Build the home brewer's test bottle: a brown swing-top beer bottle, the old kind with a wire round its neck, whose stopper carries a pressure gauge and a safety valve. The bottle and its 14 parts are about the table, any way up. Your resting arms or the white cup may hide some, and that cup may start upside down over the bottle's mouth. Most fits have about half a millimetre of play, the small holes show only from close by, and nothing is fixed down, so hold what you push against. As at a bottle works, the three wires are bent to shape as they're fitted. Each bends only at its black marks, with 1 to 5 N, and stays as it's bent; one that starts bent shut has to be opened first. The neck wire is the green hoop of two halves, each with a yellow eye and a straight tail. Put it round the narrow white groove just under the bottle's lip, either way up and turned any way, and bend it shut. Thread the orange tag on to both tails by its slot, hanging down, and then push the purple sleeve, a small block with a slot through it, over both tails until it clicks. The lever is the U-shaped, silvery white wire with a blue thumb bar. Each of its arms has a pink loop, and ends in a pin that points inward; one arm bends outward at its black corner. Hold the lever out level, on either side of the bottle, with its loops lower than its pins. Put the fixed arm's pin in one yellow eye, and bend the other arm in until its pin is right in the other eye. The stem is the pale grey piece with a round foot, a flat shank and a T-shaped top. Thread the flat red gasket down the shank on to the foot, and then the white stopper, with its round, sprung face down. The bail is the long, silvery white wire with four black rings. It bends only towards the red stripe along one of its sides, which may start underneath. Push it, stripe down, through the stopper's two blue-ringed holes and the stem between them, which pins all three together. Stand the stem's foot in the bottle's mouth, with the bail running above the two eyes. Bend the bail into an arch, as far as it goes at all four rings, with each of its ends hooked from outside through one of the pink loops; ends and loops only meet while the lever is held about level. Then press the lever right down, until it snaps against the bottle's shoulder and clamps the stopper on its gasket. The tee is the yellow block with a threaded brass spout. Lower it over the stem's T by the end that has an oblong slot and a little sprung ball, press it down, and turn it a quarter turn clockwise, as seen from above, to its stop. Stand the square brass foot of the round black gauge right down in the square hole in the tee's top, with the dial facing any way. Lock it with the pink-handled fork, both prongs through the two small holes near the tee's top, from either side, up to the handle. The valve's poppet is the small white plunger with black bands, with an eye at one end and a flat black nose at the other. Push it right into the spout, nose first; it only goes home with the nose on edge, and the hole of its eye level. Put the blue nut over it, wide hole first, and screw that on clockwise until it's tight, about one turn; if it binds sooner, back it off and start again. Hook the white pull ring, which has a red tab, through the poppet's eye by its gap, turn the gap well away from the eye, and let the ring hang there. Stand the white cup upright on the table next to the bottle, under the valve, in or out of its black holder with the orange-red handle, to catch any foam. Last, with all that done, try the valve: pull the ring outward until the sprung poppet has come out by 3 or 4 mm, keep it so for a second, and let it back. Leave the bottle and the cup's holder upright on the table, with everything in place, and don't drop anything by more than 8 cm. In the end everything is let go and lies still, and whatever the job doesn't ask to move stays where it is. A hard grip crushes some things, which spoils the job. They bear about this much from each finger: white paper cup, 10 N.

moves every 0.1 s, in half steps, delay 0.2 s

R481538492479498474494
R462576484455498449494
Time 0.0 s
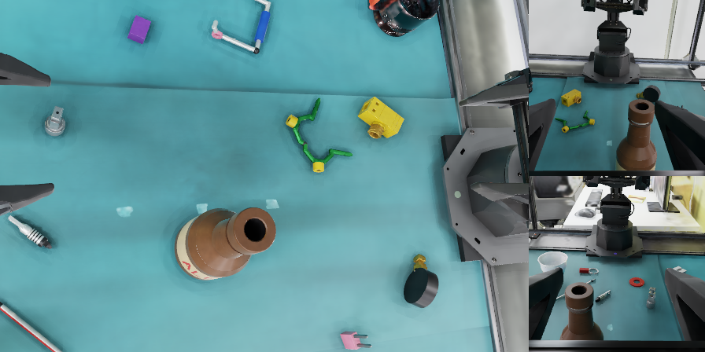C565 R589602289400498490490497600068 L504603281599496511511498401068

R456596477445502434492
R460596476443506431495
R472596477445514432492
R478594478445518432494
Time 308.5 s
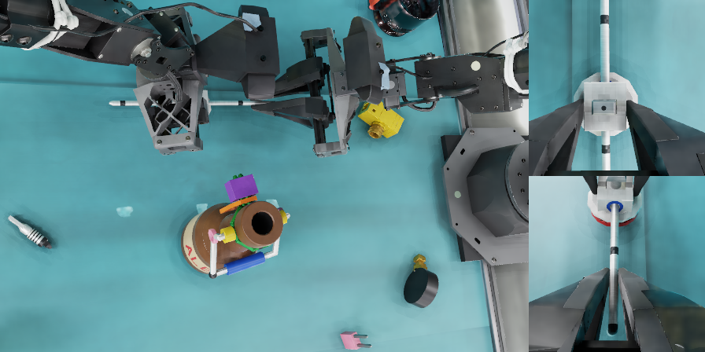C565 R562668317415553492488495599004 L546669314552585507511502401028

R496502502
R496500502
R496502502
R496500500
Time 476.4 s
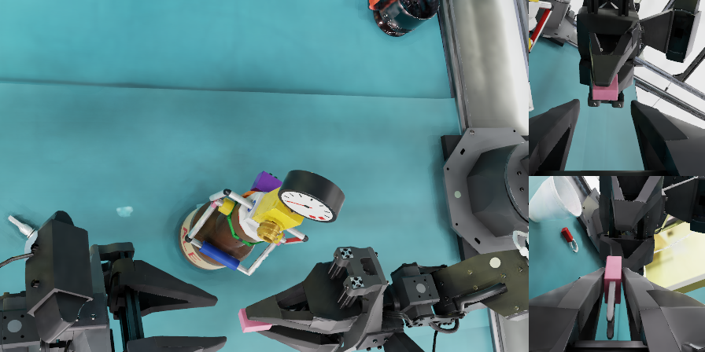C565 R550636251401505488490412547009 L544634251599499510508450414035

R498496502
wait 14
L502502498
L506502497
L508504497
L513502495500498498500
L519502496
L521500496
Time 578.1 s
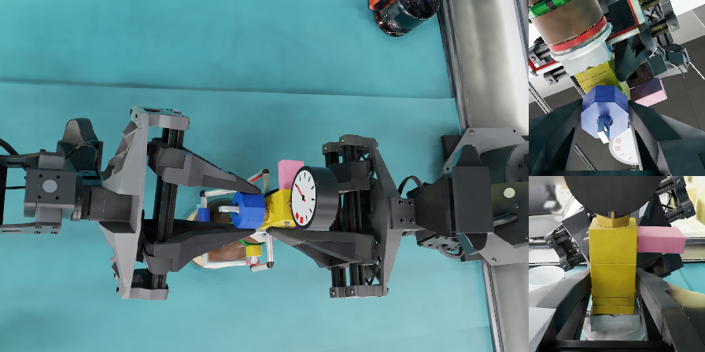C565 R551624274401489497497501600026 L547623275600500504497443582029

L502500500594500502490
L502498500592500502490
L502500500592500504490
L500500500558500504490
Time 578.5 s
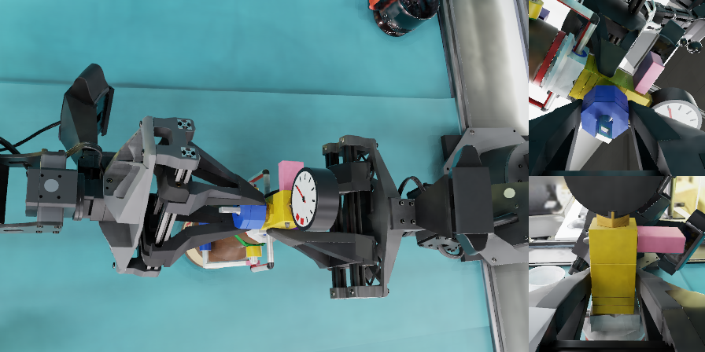C565 R551624274401489497497501600026 L548623275600499504498409542029

L500500500524500503490
L500500500506500501490
hold
hold
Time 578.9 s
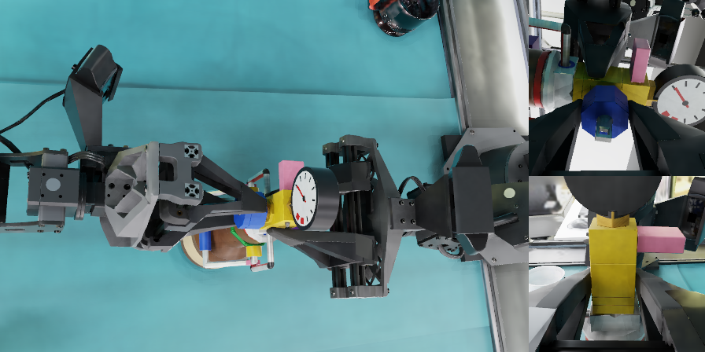C565 R551624274401489497497501600025 L548622275600500504499401512029

L500500498542502503490
L502500498582502503490
L502500498604502503490
L502500498606502503490
L502502498606502505490
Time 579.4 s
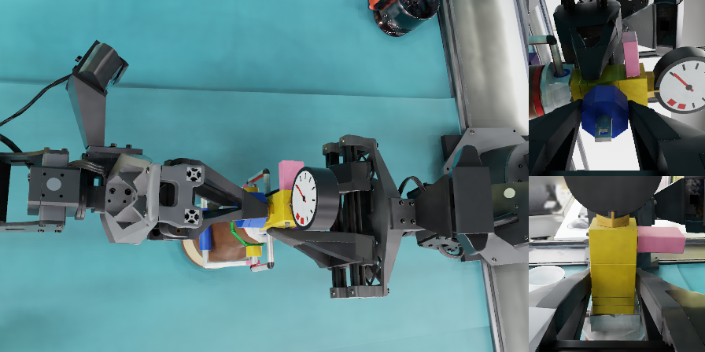C565 R551624274401489497497501600025 L548622275600500503501404472029

L500502496606502505490
L500502496604502505490
L500504496602502505490
L500504496602502505490
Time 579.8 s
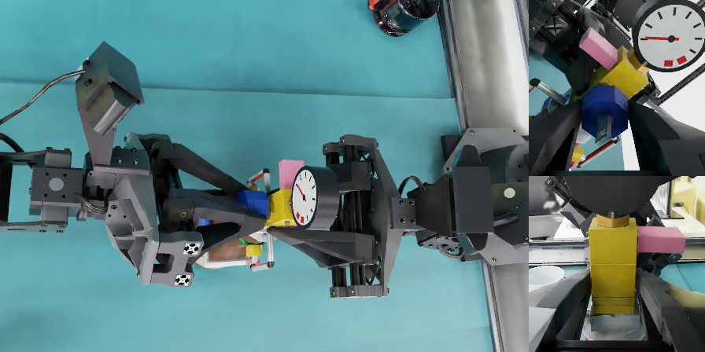C565 R551624275401489497497501600025 L548622275600500503503437422029

L500504496604502505490
L500504496604500505490
L500506498604500505490
L500504498600502503490
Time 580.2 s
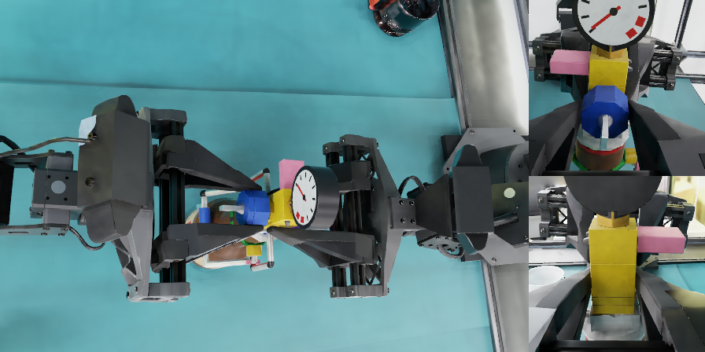C565 R551624275401489497497501600025 L549622274600501503503501400029

L500506498598502505490
L500506500600500505490
L500506498602500503490
L500506500600500503490
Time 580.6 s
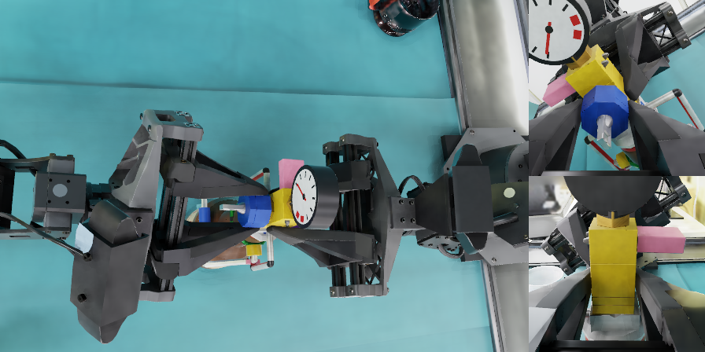C565 R551624275401489497497501600025 L549622274600502503501570429029

L500504500598500503490
L498506502558500502490
L500504502520500502490
L498504502
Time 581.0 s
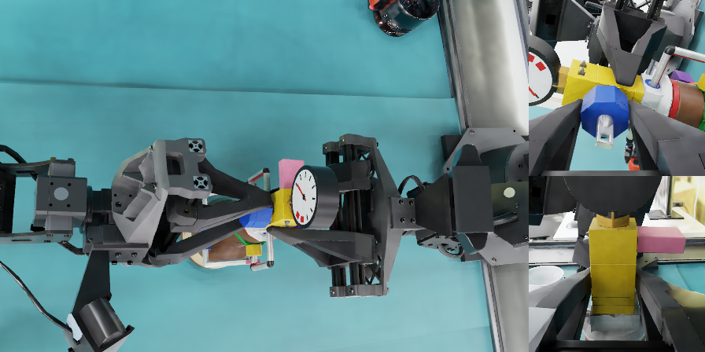C565 R551624275401489497497501600025 L549622274600502504499597477029

L498504502
hold
L498504502
L498504502
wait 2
L498502500518500502490
L500502502536500502490
L500504502546500501490
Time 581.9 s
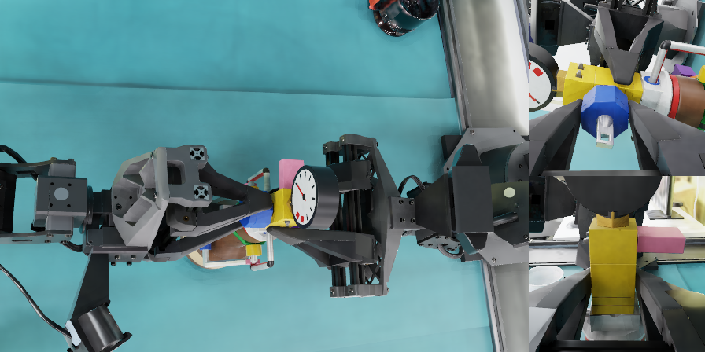C565 R551624275401489497497501600025 L549623274600502504499599483029

L500504502548500501490
L498504500548500501490
L500500500548500501490
L500502500548502501490
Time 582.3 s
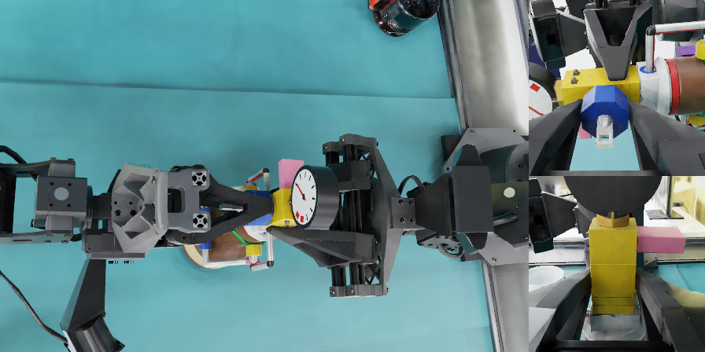C565 R551624275401489497497501600025 L549623274600502504497599512029

L500502502548500501490
L498502500532500501490
L498504502514500502490
L500504500506500501490
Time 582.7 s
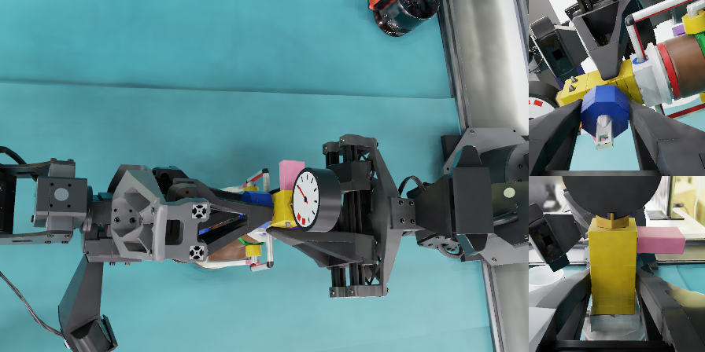C565 R550624275401489497497500600026 L549623274600502505496592539029

L500504500
L498502502
L498502500506502501516
L500504500504502500516
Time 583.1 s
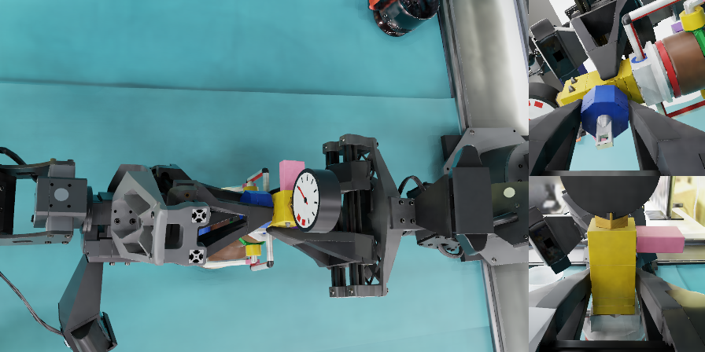C565 R550624275401489497497500600026 L549623274600502505496591541029

L500504502502500500513
L498504502
hold
hold
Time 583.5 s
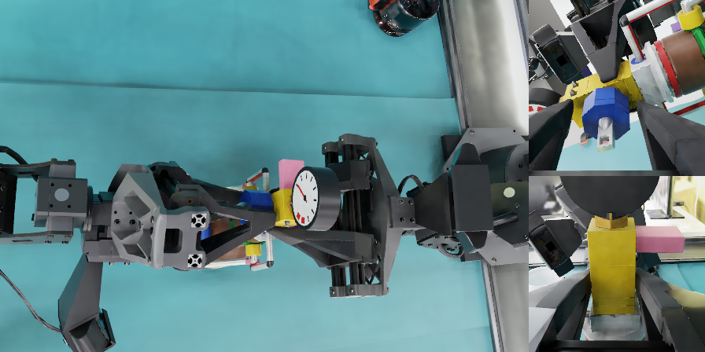C565 R550624275401490497497502600026 L549623274600502504497590544044

hold
hold
hold
hold
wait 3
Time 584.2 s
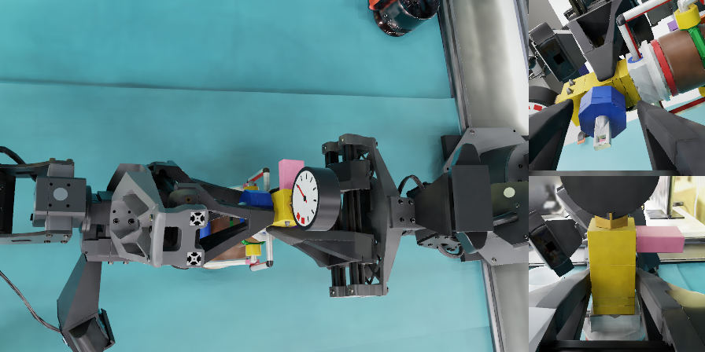C565 R550624275401490497497501600026 L549623274600502505496590544044

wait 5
L470498499
L442498498
L416494497
L404494494
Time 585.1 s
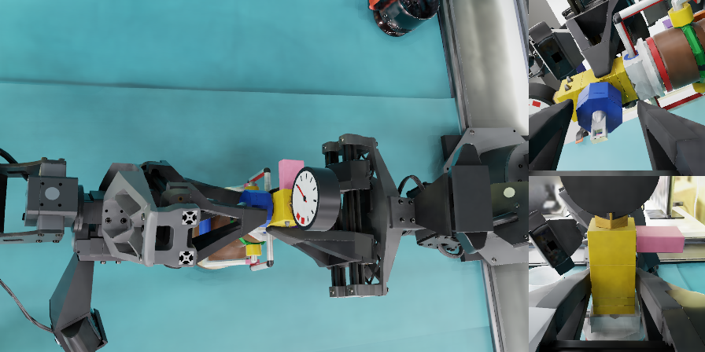C565 R550624275401490497497501600026 L546624274600503505495590543044

L402496493500500500500
L406500494498502502500
L424510492483504506500
L439518489471504511500
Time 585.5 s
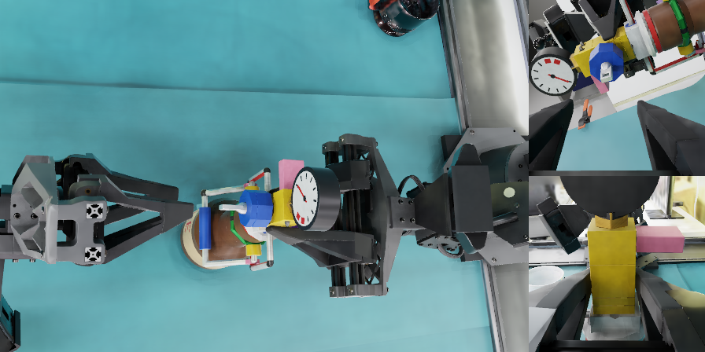C565 R550624275401490497497501600026 L529622274600502505496591542044

L456532479454504519500
L467540472441504524500
L479550468422500534500
L486554464409498540500
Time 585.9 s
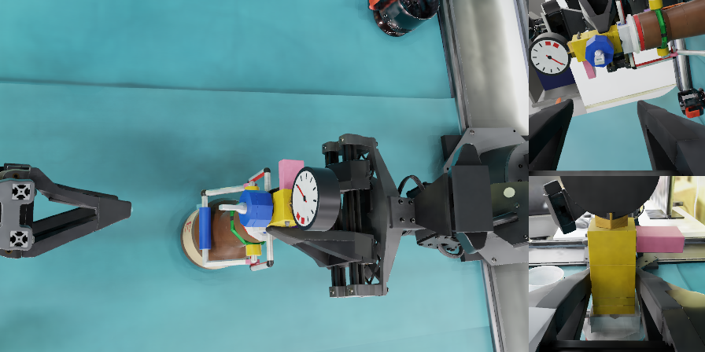C565 R550624275401490497497501600026 L519625272600508502491597521044

L490552465409492542500
L495540467417488539500
L495534467423482540495
L495532469425478540495
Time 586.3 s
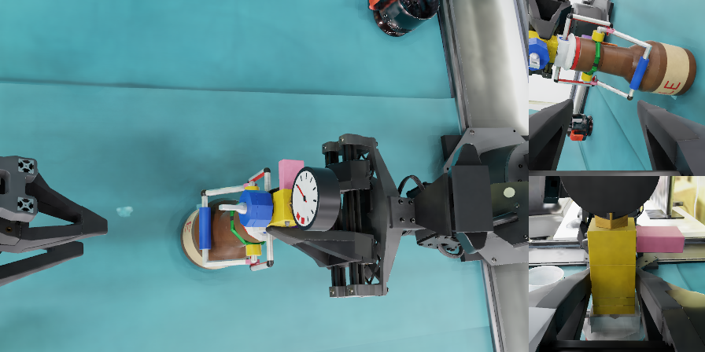C565 R550624275401490497497501600026 L515634266595530494470589464044

L489530469425474542500
L487528470425470542500
L483524472429464545500
L481522472431460545500
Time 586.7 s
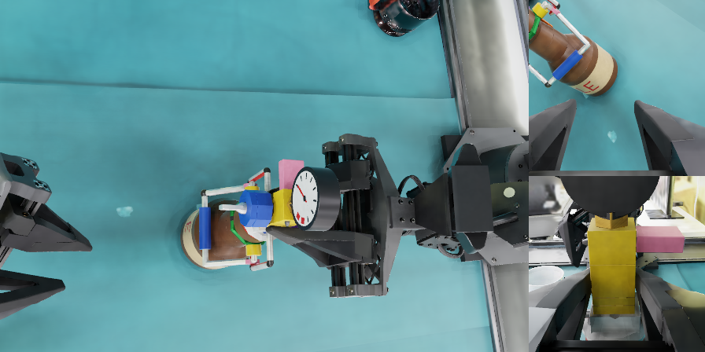C565 R550624275401490497497501600026 L512640261587549489461551423040

L475520475439458546500
L472520477449458547500
L470516481453456547495
L467514484453452547495
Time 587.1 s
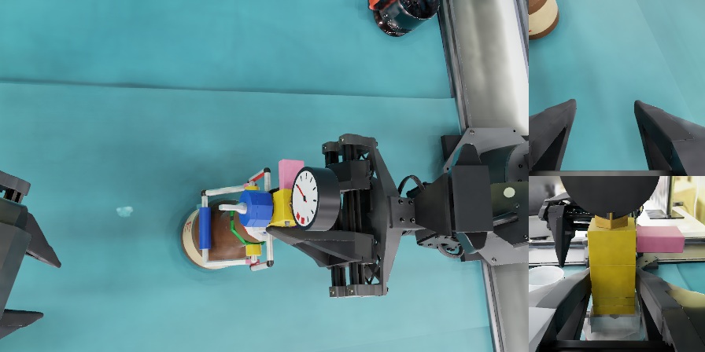C565 R550624275401490497497501600026 L507645257574565483480497402040

L463510486457446548500
L461508488459442548500
L459506490465440546500
L458502494469438547500
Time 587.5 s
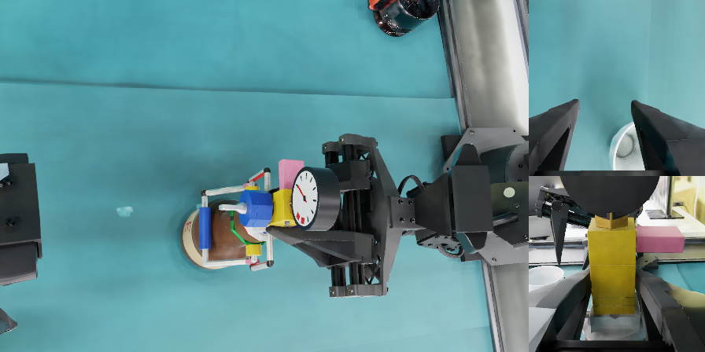C565 R550624275401490497497501600026 L500649254557580482521465409035

L454500497475434548500
L454496499477432546500
L447492504483424546495
L443490508487416549495
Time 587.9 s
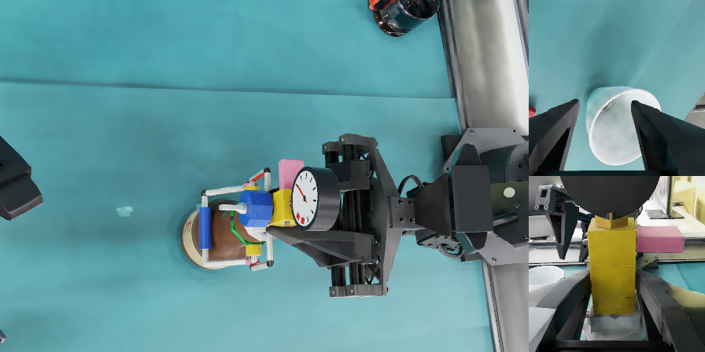C565 R550624275401490497497501600026 L491650253539591484568460439035

L441494510493416548495
L444496512499420544500
L457506511504434535500
L467516510507448527500
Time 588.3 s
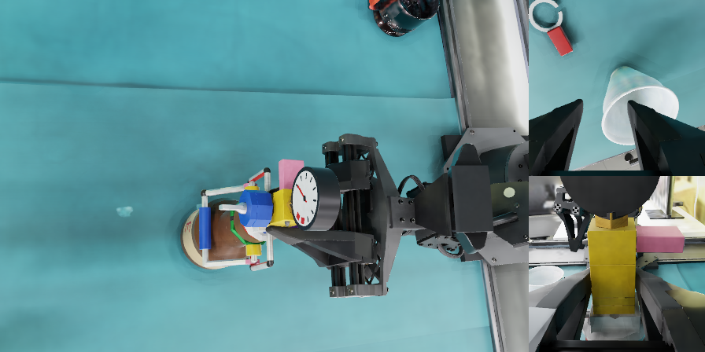C565 R550624275401490497497501600026 L480650255518598489598481491030

L479536508506470519500
L485556506506486515500
L492590503505496511500
L496614500505500507500
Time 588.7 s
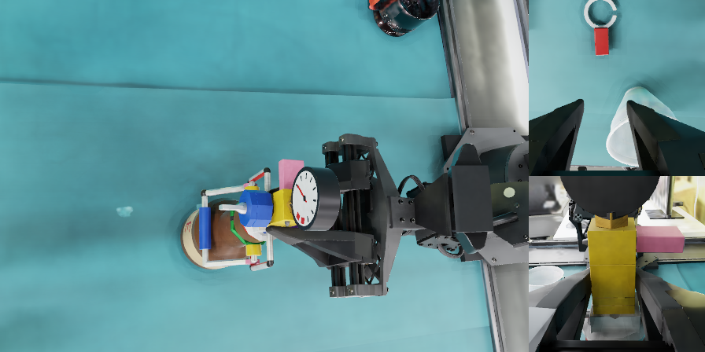C565 R550624275401490497497501600026 L475654256506600494597495524029

L496584502504502504500
L492542503504504504500
L493514505504504504500
L493510505503504506500
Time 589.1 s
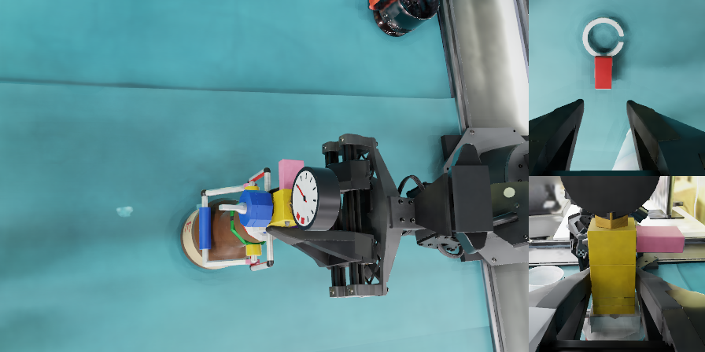C565 R550624275401490497497501600026 L475667255506600494597496525029

L492508503503504506500
L492508503503504506500
L494506503
L496504502
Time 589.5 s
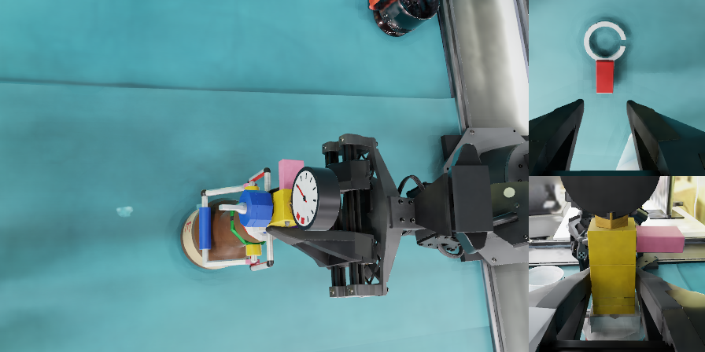C565 R550624275401490497497501600026 L475668256505600495597497525029

hold
hold
hold
hold
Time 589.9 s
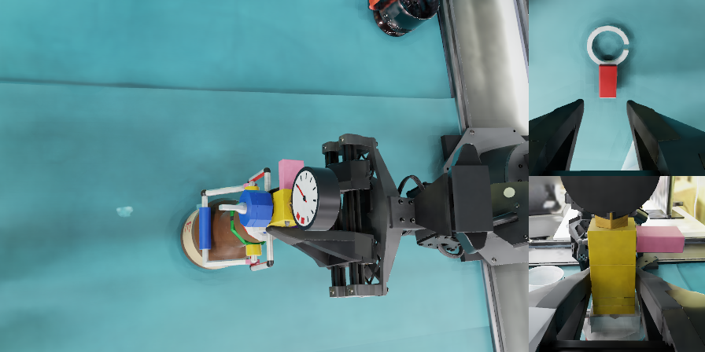C565 R550624275401490497497501600026 L474668256503600496597498524029

hold
L502502502498500500500
L502506502496500500500
L502510502494498501500
L504514504494496501500
L504518502
L502522500
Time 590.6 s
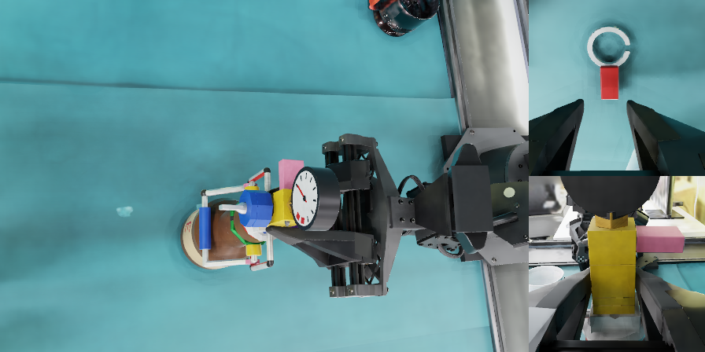C565 R550624275401490497497501600026 L474670256503600494598499522029

L502524500
L502522500
L502518500
L502512500
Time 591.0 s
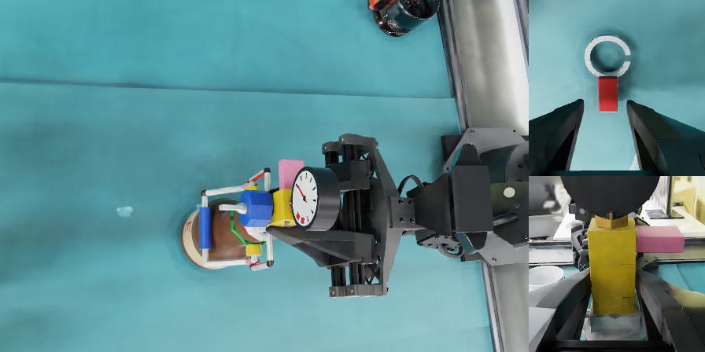C565 R550624275401490497497501600026 L475673256502600493597499523029

L500512500
L500514500
L500514498
L502510498
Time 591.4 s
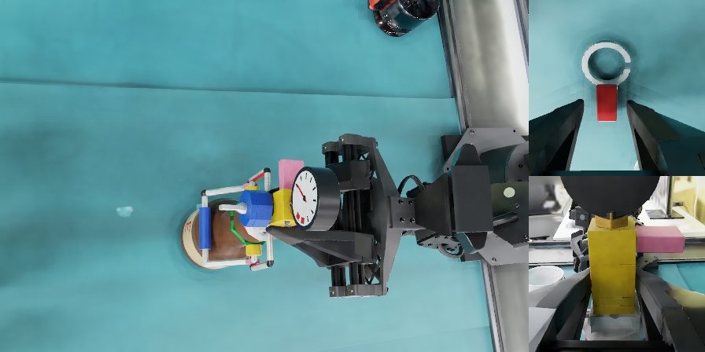C565 R550624275401490497497501600026 L475676256502600493597499523029

L502504500
hold
hold
hold
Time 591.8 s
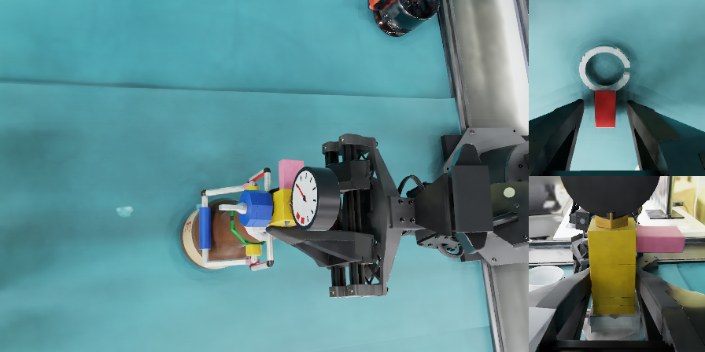C565 R550624275401490497497501600026 L475677256502600493597499523029

L500500500498500500471
L500500500498500500471
L500500500500498500485
L500500502500498498488
L500500502500500500488
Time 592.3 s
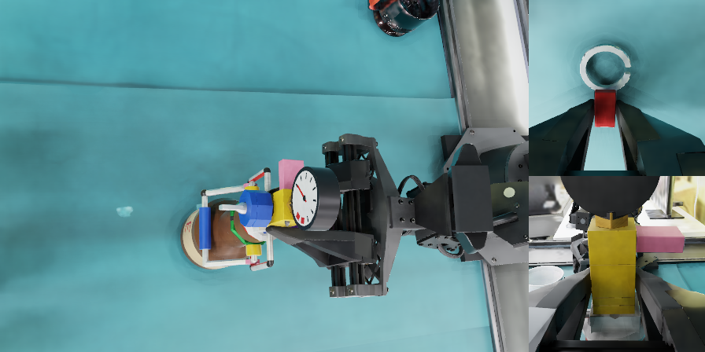C565 R550624275401490497497501600026 L475677255502600492597500523013

L500500500500500500488
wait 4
L500470500
L500440500
L508426499500502496490
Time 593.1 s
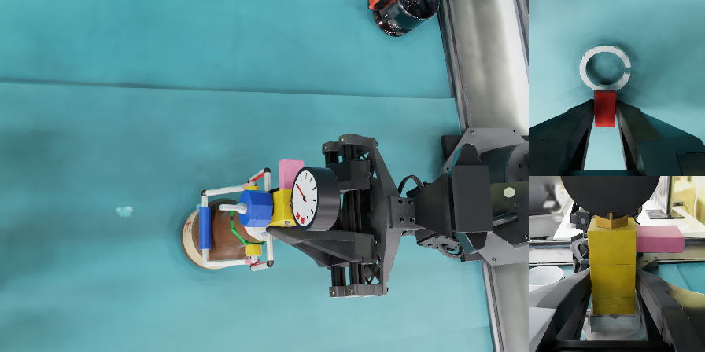C565 R550624275401490497497501600026 L474677256502600492597500523013

L516426500499502494490
L543448497496510479490
L571466494493516467490
L615478492496526445490
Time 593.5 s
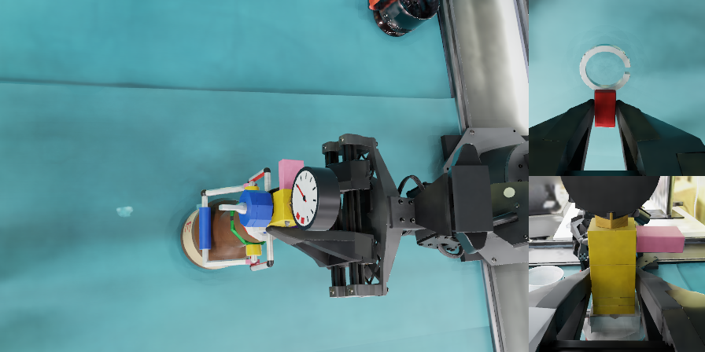C565 R550624275401490497497501600026 L475666256504600492598498521013

L646482494498532427490
L669474502508538410490
L676466513517540399490
L650456524526534404490
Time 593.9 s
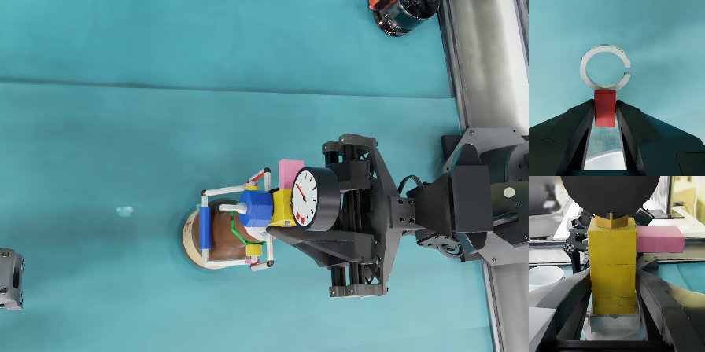C565 R550624275401490497497501600026 L497663255540591487591460502013

L625444532530526411490
L604424541544520408490
L593406548555516403490
L572394556558506406490
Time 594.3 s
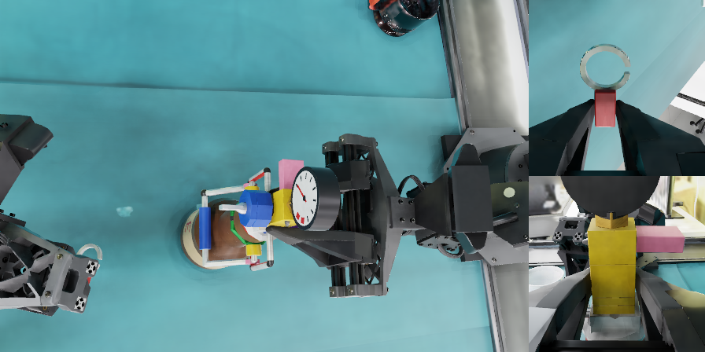C565 R550624275401490497497501600026 L518657260577563490560423477013

L552392558558498414490
L533410546547494433490
L522428535538494448490
L542452521524496468490
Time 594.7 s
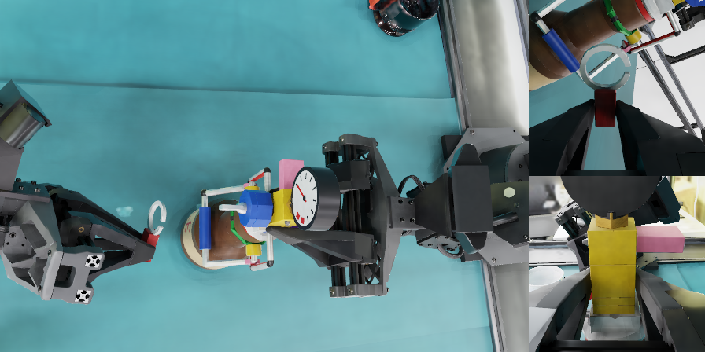C565 R550624275401490497497501600026 L530641269599517501515417446013

L563468511514498481490
L552474502507500489490
L528478501505500492490
L512480501503500492490
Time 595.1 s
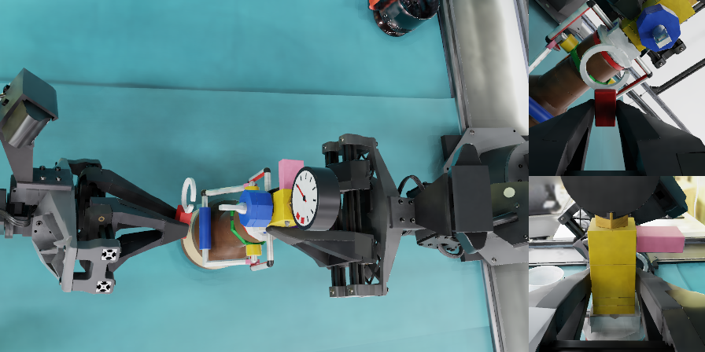C565 R550624275401490497497501600026 L537635273600502504504424436013

L508480499503500492490
L508480501503500494490
L508480501503500494490
L506482501503500494490
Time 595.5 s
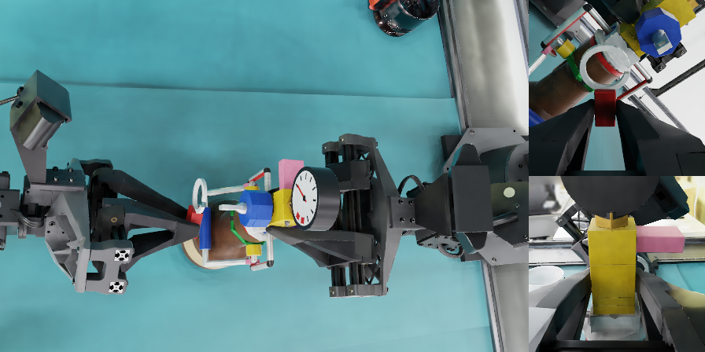C565 R550624275401490497497501600026 L538635273600501504503424435013

L502488500
L502490500
L502492500
L500494500
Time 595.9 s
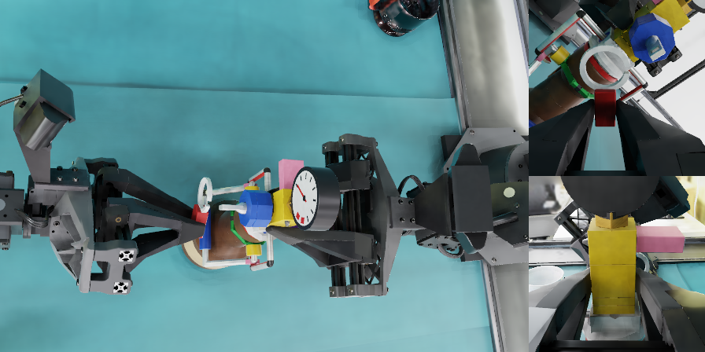C565 R550624275401490497497501600026 L539634273600499504502425434013

hold
hold
hold
hold
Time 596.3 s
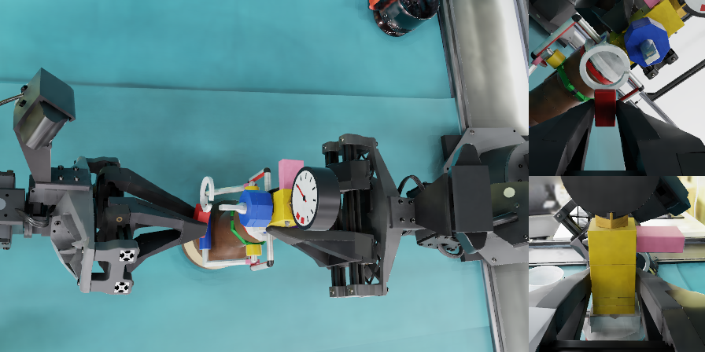C565 R550624275401490497497501600026 L539633273600498504502425434013

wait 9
L500500500
L500500498
L502498496
L504498496
L506498497
L508494497
L508492497
L508490497502500498490
L508490497
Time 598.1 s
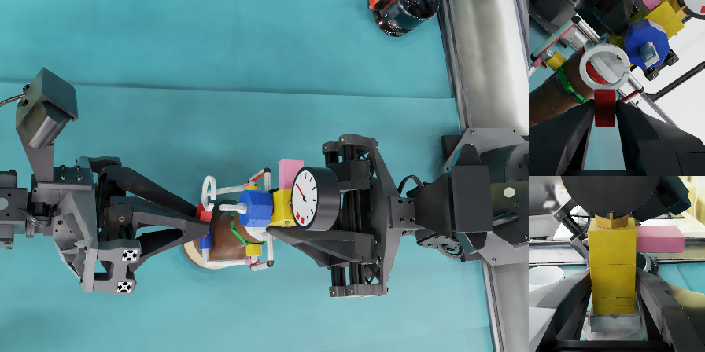C565 R550624275401490497497501600026 L540632273600499505502425434013

L509492495
L508492497
L509492495
L507492495
